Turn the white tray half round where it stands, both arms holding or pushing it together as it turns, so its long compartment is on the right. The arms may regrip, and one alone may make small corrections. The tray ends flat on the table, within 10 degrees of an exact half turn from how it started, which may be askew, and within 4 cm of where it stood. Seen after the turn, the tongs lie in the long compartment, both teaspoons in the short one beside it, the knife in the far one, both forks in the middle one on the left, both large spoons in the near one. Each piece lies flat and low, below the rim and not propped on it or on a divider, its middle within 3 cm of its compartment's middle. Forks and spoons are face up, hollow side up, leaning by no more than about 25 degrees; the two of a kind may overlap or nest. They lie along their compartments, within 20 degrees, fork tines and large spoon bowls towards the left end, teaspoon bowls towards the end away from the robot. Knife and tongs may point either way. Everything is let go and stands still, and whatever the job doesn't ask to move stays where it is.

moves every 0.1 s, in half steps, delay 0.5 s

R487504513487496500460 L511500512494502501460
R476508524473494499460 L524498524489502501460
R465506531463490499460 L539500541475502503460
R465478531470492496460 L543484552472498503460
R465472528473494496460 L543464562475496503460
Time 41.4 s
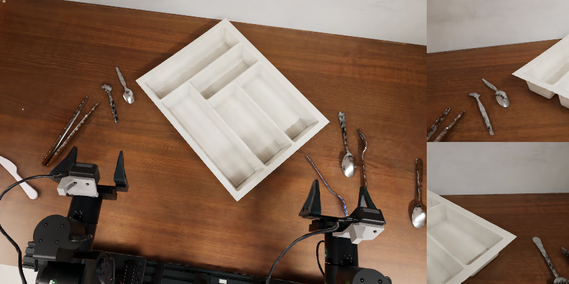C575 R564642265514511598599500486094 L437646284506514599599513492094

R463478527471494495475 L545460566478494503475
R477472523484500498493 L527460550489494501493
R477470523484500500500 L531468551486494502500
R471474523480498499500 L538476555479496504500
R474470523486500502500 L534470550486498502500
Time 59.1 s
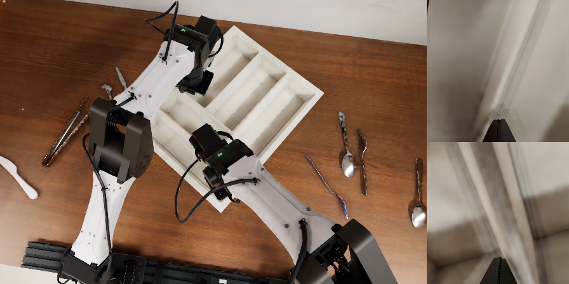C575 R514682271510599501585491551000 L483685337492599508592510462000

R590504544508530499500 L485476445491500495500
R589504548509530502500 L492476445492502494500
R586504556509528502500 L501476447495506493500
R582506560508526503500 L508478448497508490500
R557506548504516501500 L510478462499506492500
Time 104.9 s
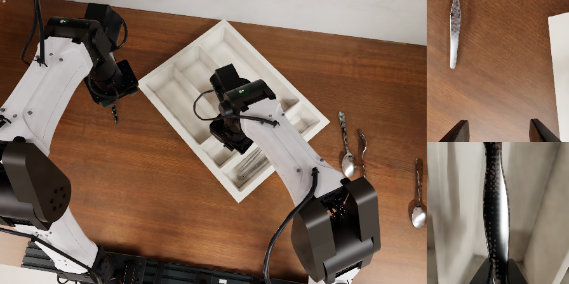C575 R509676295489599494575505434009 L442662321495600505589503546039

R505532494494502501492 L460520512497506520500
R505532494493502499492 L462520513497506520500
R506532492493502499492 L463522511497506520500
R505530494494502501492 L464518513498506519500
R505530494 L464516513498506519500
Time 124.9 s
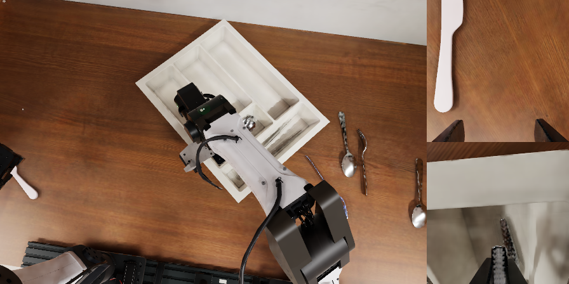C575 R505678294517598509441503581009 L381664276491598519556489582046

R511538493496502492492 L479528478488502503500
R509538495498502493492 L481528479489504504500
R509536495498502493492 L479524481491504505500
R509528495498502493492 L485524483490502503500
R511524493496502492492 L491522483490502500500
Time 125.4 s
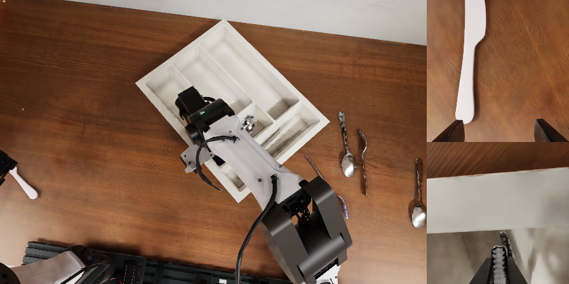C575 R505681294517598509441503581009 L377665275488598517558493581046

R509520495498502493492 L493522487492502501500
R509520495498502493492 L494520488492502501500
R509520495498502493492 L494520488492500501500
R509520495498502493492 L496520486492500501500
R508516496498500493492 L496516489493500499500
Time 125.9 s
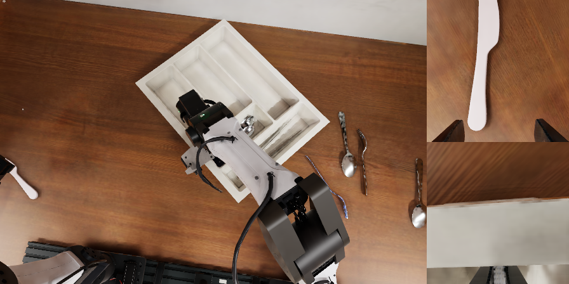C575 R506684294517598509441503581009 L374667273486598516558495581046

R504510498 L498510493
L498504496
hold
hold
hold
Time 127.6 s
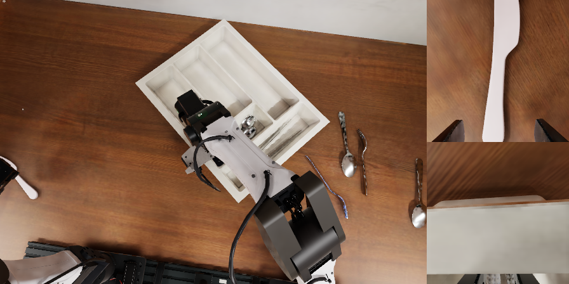C575 R506684294521597509441506581018 L371675271485598512561500579046

R488410516513500510500 L505526504501508496500
R489420514513500510500 L505518504502506497500
R487424513513500510500 L505516507502504497500
R490428510513500510500 L505514507
R490428510513500510500 L505518507
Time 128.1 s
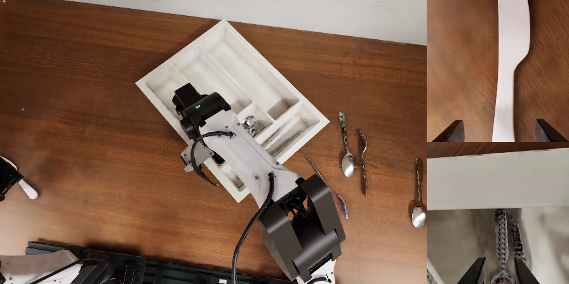C575 R507677293523597505441510580018 L370682270485598512565501576046

R491426508511500509500 L505518507
R490424510511502509500 L505518507
R488430511513500510500 L505514507
R488440511513500510500 L505508507
R491448508511500509500 L505504507
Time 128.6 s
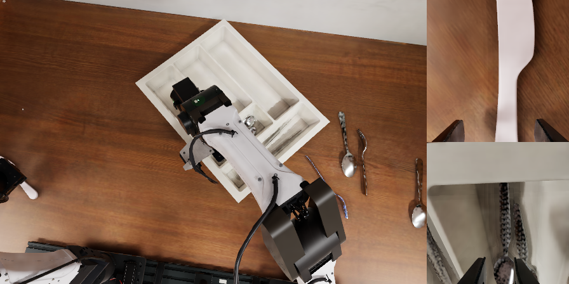C575 R507673293524597504442511580018 L369685270485598512566501575046

R490448510513500510500 L505502507
R490450510513500510500 L505502507
R490450510513500510500 L505502507
R490454510511500509500 L505502507
R492464507507500508500 L503500505
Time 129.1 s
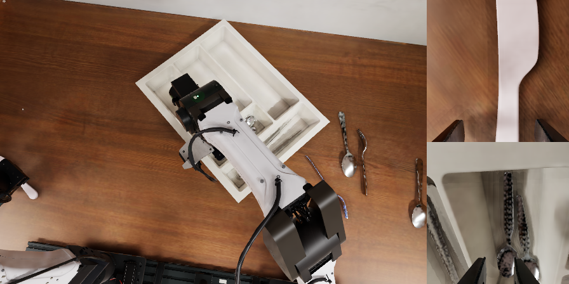C575 R507669293525597503442512580018 L369687270485598511566501575046

R497484500 L502500504
hold
R501506498
R501506498
R501506498
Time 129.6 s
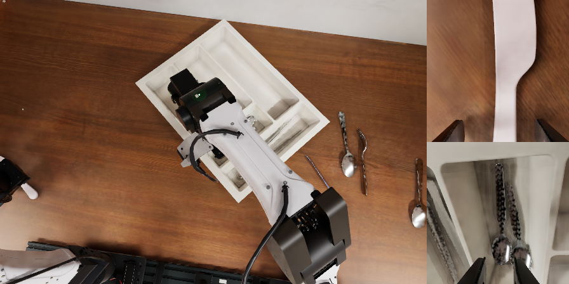C575 R506663295521597509441505581018 L369688271486598512566500575046

R501506498
R501506498
R501506498
R501506498
R503504500
R503504500
R511504496500506500516 L500500500500500500460
R521502493502510501516 L500500500500500500460
R531500486502518504509 L500500500500500500477
R538492487502526507500 L500498500500500500486
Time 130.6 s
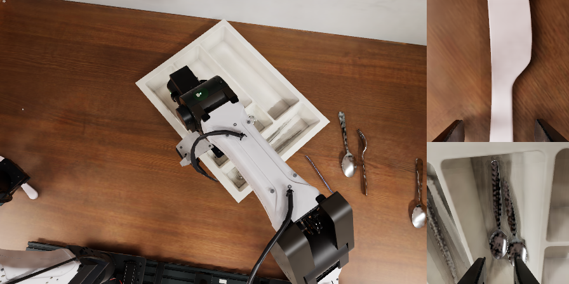C575 R506662294521597509441505581018 L370688271487598513567499575046

R543486491505532509500 L500498500500500500486
R543486491505532509500 L500498500500500500486
R541492487505532509500 L491472508505500504490
R538494487504530508500 L483442515507500508490
R530496491502524507500 L478434518510500510490
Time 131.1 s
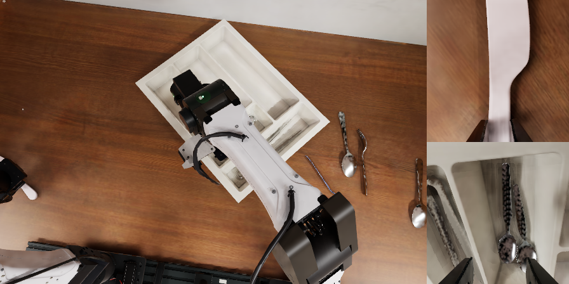C575 R509663292521598506446506584034 L370688271487598513567499575015

R530496491502524507500 L477408523512500514490
R534498489504528508500 L487396520510500510490
R529496490503522505500 L489414517508500509490
R530494491505524507500 L505430529508500509490
R533496488504526508500 L529442534508500503490
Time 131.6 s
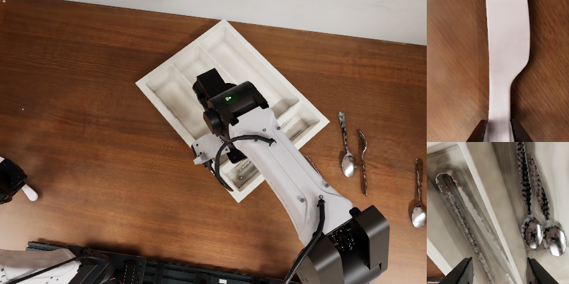C575 R516661291517598505461502592034 L370685271487598512567499574015

R537498486504528508500 L553446542509500502490
R534498489504526508500 L557446550510498503490
R529500490502524507500 L561450551510496503490
R527500488502524507500 L565458549510494500490
R529502490502522507500 L567460548510492500490
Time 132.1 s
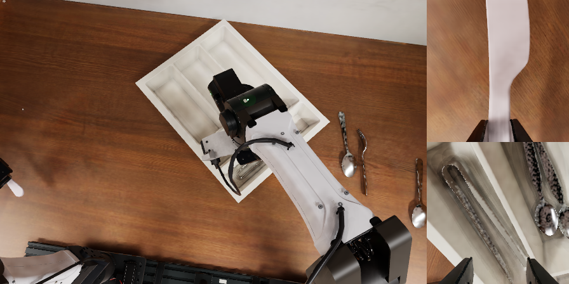C575 R521661289514599505473500596034 L372674272487598513568499573015

R529500490503522505500 L569464548510492500490
R522500492502518504500 L553468537510490500490
R520500491502518504500 L551470535508490499490
R523502490503520505500 L558472536508492499490
R529502490503522505500 L569470545508494499490
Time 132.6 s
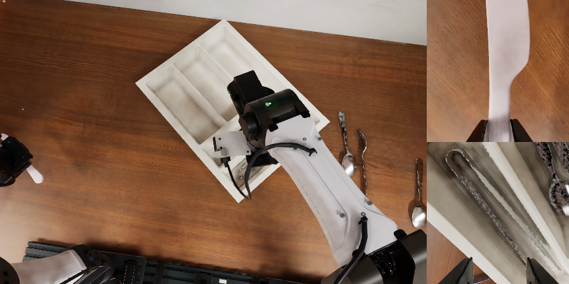C575 R527661287511599504487498599034 L387669282490598516571495570015

R523500490503518505500 L550470537509492502490
R522502492502518504500 L549466539510490503490
R523504490501518506500 L552466544512490502490
R526504490502520507500 L563464550513492503490
R522504492503518505500 L547466540512492502490
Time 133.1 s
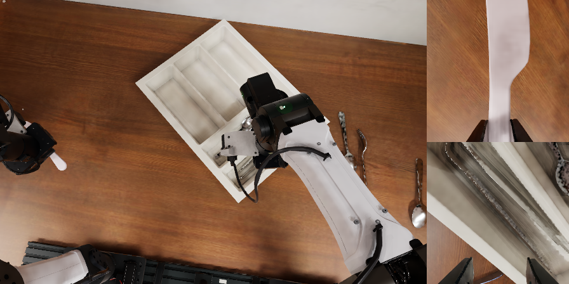C575 R531661286510599504497496600034 L401668289494598518572492569015

R520502491503518505500 L547472540512492502490
R522504489501518506500 L553474542512492502490
R527504488501520506500 L565474549510492500490
R520504491502516504500 L549478541509492502490
R520504491503518505500 L549482541510490500490
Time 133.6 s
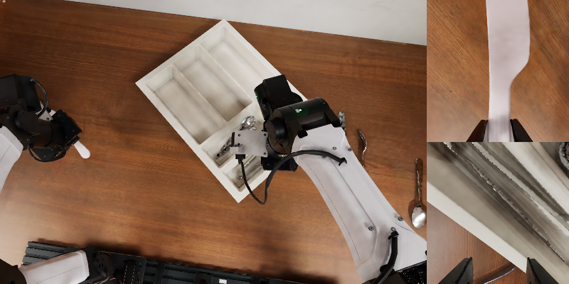C575 R536661285508600504507495600034 L415666296496598522572488568015

R522504489503518505500 L556482542510492500490
R527504488502520507500 L568482549511494499490
R520504491502518504500 L552482541510492500490
R520506491502518504500 L550484540510492500490
R520506491501518506500 L558482543511492499490
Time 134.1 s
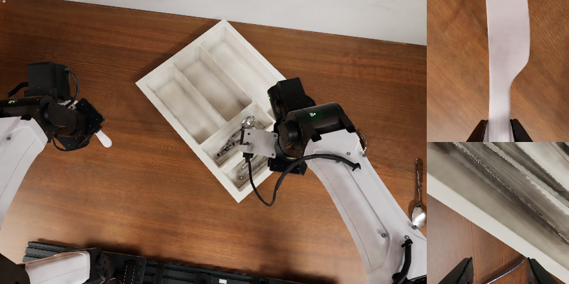C575 R539661284506600505515495599034 L427664302499597525572484567015

R526506487502520507500 L572482547512494497490
R520506491503518505500 L556484539510492497490
R519506489502518504500 L554486538510492497490
R520506491501518506500 L560486540511492499490
R526508487501520506500 L575484544512494497490
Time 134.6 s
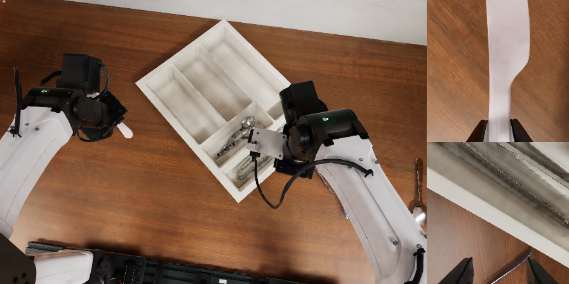C575 R543661282504600505525495597034 L441664309501596528573480566015

R520506491503516505500 L558484536510494497490
R519506489503516505500 L557486538510492497490
R520508491502518507500 L563486540510492497490
R524508489501520506500 L578488544511494496490
R519508489501518506500 L559488534511494496490
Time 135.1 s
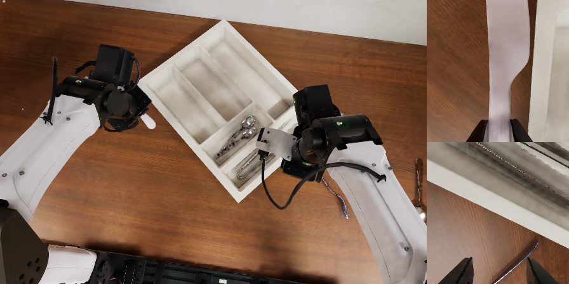C575 R548662281502600505535494594034 L456664315505595531573475564015

R519508489502518504500 L559488534511494496490
R522508489503518505500 L565488537511494496490
R524510489502520507500 L579488542511496496490
R519508489501516506500 L561488533508496496490
R517508488501518506500 L561488533509494495490
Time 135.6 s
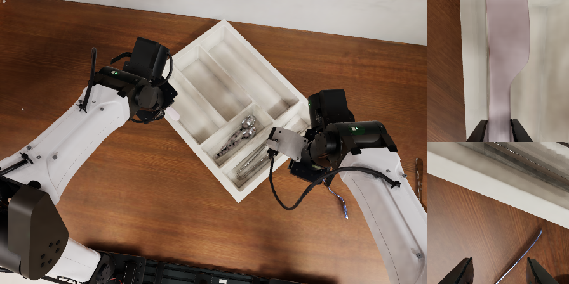C575 R551663280500600506543494590034 L470665320509594534572471563015

R517510488501518506500 L565488537509494495490
R523510487502520507500 L581492539511496493490
R519508489502516504500 L565492531509496495490
R519508489502518504500 L562494531507496495490
R519510489503518505500 L568492536508496493490
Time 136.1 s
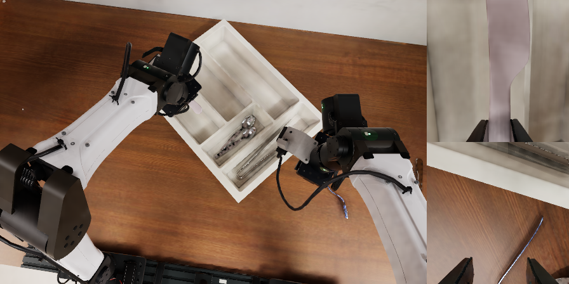C575 R555664279498600507551495586034 L483665325512592536571467561015

R523512487502520507500 L581494539509496492490
R517510488501516506500 L563498524507496495490
R516510490501516506500 L563500524505496497490
R517510491502518507500 L566498532507496495490
R523510487502520507500 L578502537506496492490
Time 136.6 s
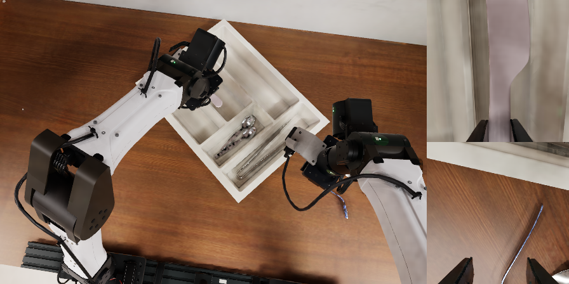C575 R559664278497600509560495580034 L497666332517590539570461559015

R517510488501518506500 L561504523504496495490
R517510488501518506500 L559512522
R522512489502520507500 L563516527504496498490
R523512487502520507500 L562514531505496497490
R524514486502522507500 L547528522
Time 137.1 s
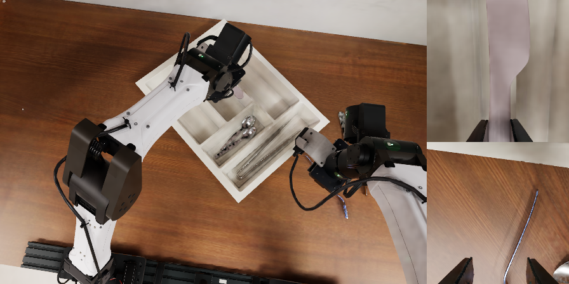C575 R563666276495599510567496574034 L512668337522588541569456557015

R521512486502522507500 L531530519
R521512486502522507500 L521530519
R513510490502516504500 L513516513
R509510492502514504500 L511512512
R509510492502512504500 L513508513504496501490
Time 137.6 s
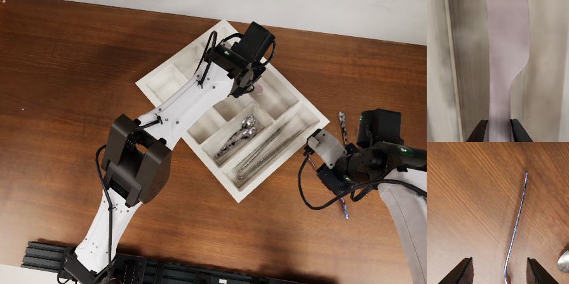C575 R568667275493599512575498566034 L525673342525588541568454556015

R510508490502512504500 L514508511504496501490
R510508490502510504500 L511512509
R509508492502510504500 L511514506
R509508492502510504500 L509512507
R507508491500510503500 L511510509
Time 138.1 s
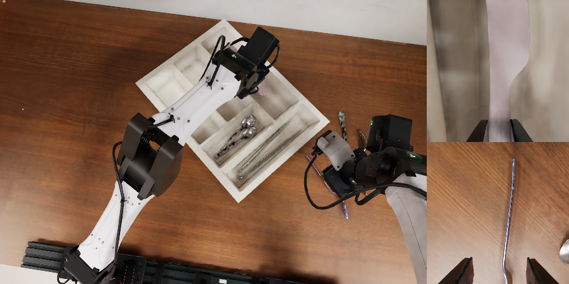C575 R571668274492599513581499559034 L527679344525588541568454557015

R507508491500508503500 L509504507504496501490
R503508492500508503500 L508500506
R502508494500506503500 L506496505
R501506493 L506496505
R501506493 L506496502
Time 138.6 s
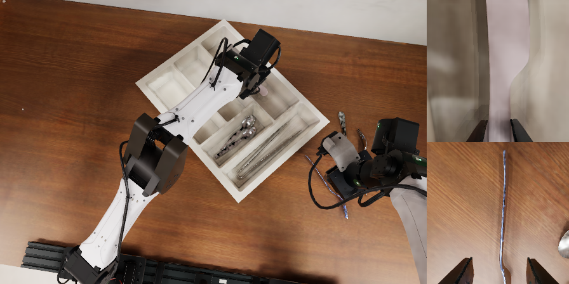C575 R573669273492599514583499556034 L528683345525588541568454557015

R501506493 L506496502
R501504496 L504496501
L502496501
hold
L498498503
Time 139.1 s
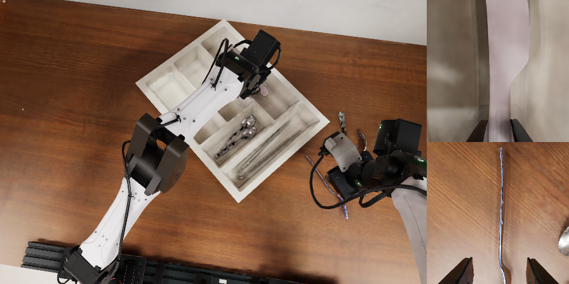C575 R573669273491599514584500554034 L529683345525588541568454557015

hold
hold
hold
hold
R501512498 L498502499499500502514
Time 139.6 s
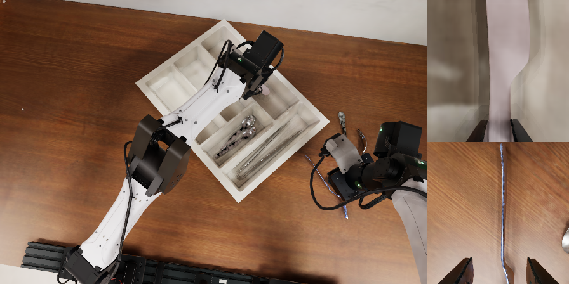C575 R574670272491599514585500553034 L529683346524587543567453557015

R502524494 L500502500499500502510
R503540490500502500500 L494474495501500498508
R504550485 L487446490504500498500
R502538488 L486446489
R500542490493500502500 L482420488
R499546494 L477414484
R497554490493500502500 L475412483
